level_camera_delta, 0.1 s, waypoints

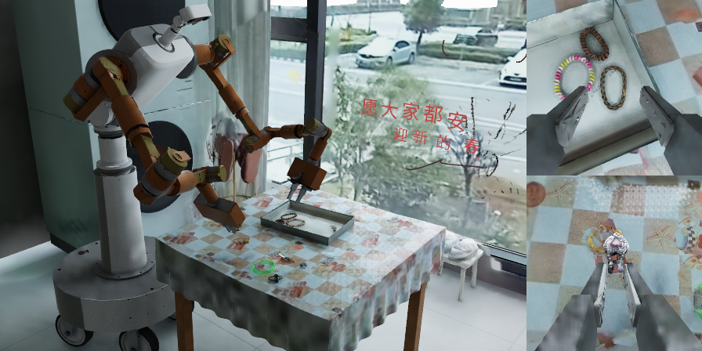R -107 804 1669, 33 84 43, 80 -1 -60, 12. L 119 806 1945, -44 85 -29, -54 0 84, 43. Camera 881, 0 34 94, 100 0 0

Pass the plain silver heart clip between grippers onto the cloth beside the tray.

R500500500499499501496 L483498454500499500499
